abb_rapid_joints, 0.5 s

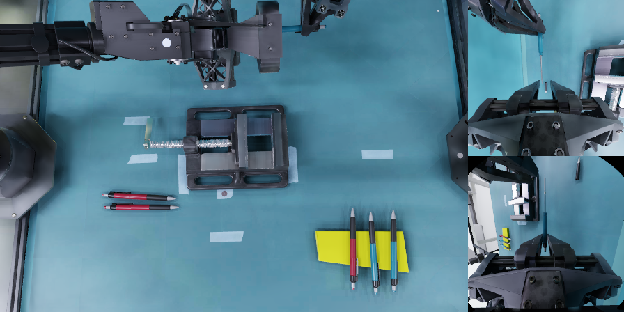R joints -47 21 2 34 79 -54, 222 -106 125, -48 31 -82, 86 2 -50, 8. L joints 15 11 12 32 42 -1, 192 21 142, 46 -33 -83, -88 -2 -48, 23. Camera -156 1 782, 22 3 -98, -1 -100 -4
T_ROB_R: MoveAbsJ [-47.3,21.1,2.4,34.1,78.7,-54.0], vmax, fine, tool0;
T_ROB_R: g_MoveTo 8.3;
T_ROB_L: MoveAbsJ [14.8,11.2,12.2,31.6,42.5,-0.9], vmax, fine, tool0;
T_ROB_L: g_MoveTo 23.5;

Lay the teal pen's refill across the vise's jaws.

T_ROB_R: g_MoveTo 0.0;
T_ROB_L: MoveAbsJ [15.0,11.5,11.7,33.1,41.6,-2.2], vmax, fine, tool0;
T_ROB_L: g_MoveTo 24.3;
